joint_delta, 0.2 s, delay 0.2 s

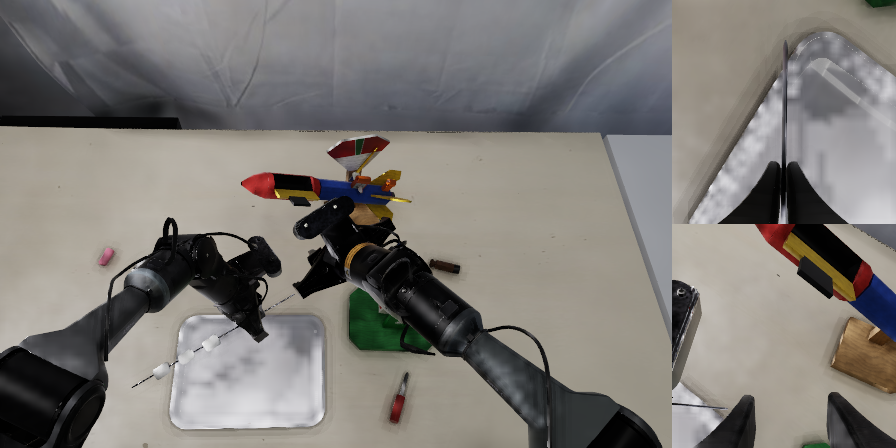R joints 41 92 -70 -6 34 6, 338 -26 227, 56 34 -76, 60 -79 9, 37. L joints -24 104 -64 -26 52 48, 285 88 88, -4 -33 -94, -83 -51 22, 2. Camera -4 -3 926, 48 -5 -88, -2 -100 4

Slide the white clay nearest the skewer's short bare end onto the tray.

R596505501440508793499 L582517453452541426498
